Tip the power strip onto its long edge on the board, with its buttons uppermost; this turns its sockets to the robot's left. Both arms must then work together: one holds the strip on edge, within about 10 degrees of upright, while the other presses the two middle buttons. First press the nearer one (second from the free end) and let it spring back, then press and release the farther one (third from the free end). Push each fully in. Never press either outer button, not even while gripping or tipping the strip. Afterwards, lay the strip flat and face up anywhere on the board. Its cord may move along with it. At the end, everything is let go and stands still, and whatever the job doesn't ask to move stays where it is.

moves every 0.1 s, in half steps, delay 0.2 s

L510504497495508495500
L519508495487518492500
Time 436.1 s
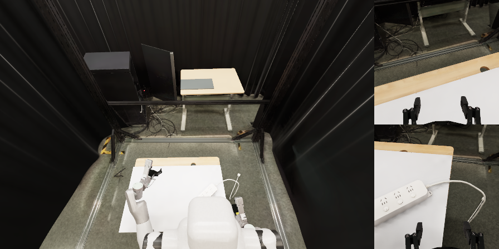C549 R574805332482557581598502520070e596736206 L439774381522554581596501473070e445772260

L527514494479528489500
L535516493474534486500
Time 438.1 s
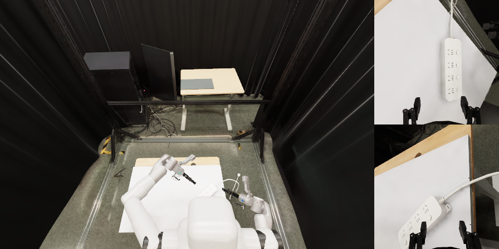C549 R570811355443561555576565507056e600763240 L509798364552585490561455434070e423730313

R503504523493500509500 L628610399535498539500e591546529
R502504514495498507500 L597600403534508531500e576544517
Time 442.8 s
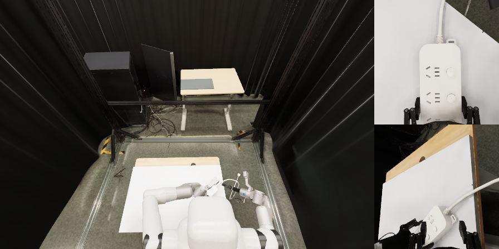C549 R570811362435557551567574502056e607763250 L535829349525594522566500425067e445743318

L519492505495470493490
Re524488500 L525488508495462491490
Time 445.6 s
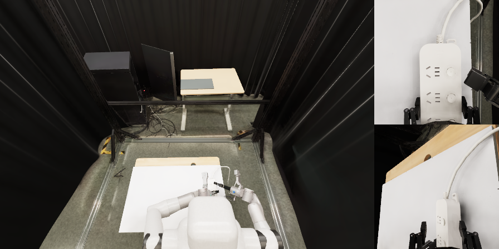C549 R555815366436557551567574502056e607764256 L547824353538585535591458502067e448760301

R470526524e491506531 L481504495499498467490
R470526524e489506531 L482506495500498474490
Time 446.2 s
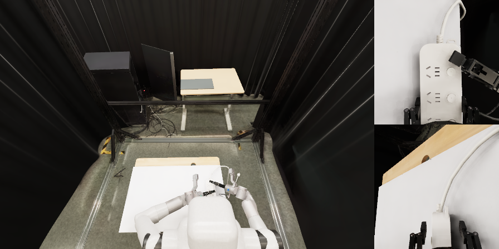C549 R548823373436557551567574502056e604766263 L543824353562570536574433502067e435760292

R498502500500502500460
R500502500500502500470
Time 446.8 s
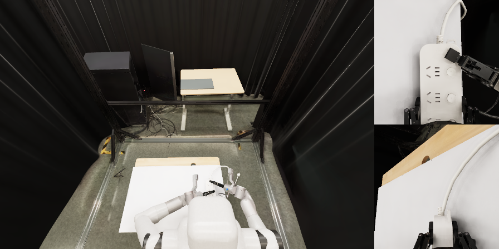C549 R546823374436557551567574502031e603766264 L543825352562570536574433502067e434760292

hold
hold
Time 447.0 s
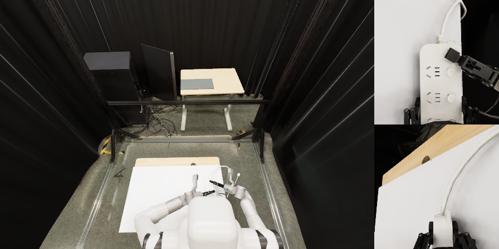C549 R546823374436557551567574502031e603766264 L543825352562570536574433502068e434760292

hold
hold
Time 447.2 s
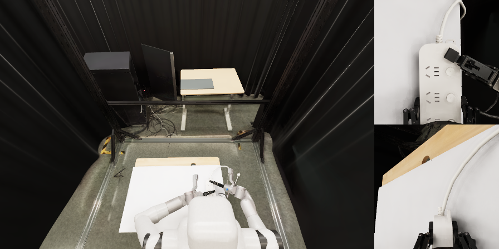C549 R546823374436557551567574502031e603766264 L543825352562570536574433502069e434760292

L494494499
L488488498
L478480499
L472478500
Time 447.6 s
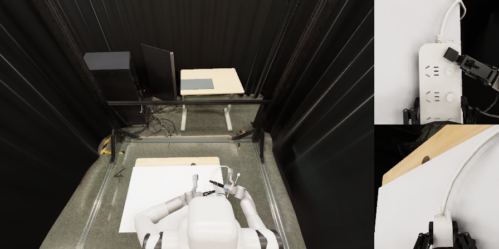C549 R546823374436557551567574502031e603766264 L543824352562570536574433502069e434760292

R496494499499500490490 L466482497499500494460
R490490499499500480490 L462490494499500490460
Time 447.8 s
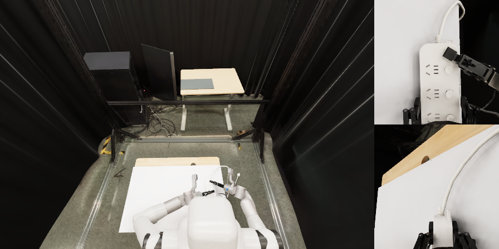C549 R546823374436557551567574502031e603766264 L541822352562570536574433502070e432759291

R482486497501498468490 L457500492500498488460
R474482496502498460490 L459504490500498486460
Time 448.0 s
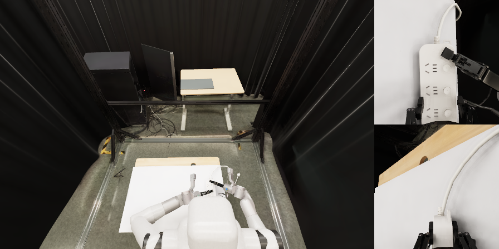C549 R547823374439561552571570501031e602766264 L539819351565567536572430502049e428757290

R468482497502498456490 L461510488500500488472
R464484497502498456490 L463514489499500490488
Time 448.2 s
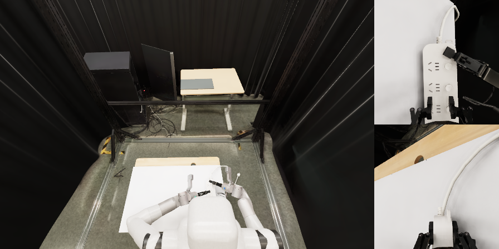C549 R546822374448568552580560501031e599767264 L536818350568563536568426501020e425756288

R462486498502498456490 L465518489499498492500
R460488500502498456490 L465520489499498492500
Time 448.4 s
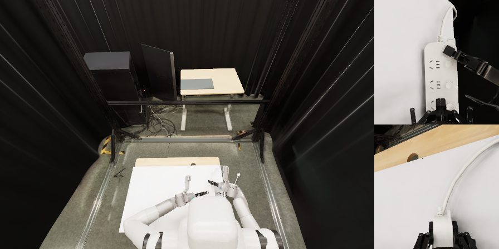C549 R544822373461576552590544501031e594768264 L533819349572559536563423501000e422755285

R460490500504498462490e467504534 L471520492499498494500
R461492502503498466490e476500537 L473520494499498496500
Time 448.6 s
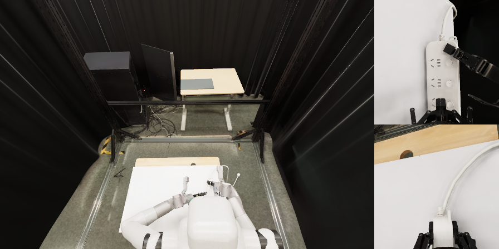C549 R543822373476582552596528501031e589769266 L531819348574556536560420501000e420754283

R475498504504496472490 L482514495
R479498505503496480490 L484512498
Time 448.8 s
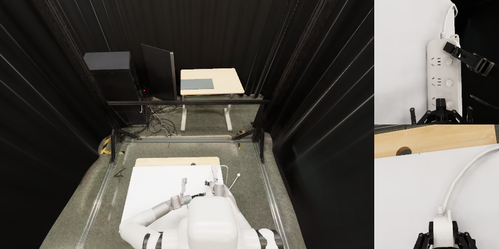C549 R539822373488584552599514501030e585770269 L529821347576554536558418501000e419754282

R486500502502498488490 L490506501
R488502502501500494490e509496522 L492506501e501504490
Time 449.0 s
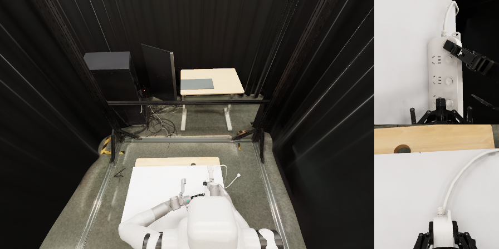C549 R538822373495584553600504502031e583770271 L528822346576554536557418502000e418753281

R492502501e515496518 L494506501e501504492
L496504499
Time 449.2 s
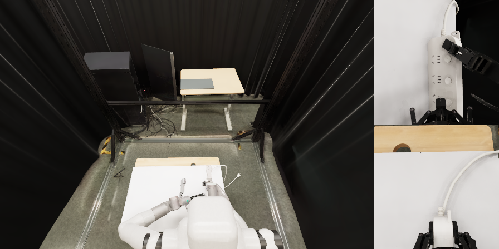C549 R537822373498584554600501502031e582770273 L527822346576554536557418502000e418753281

L496502501
L496502501
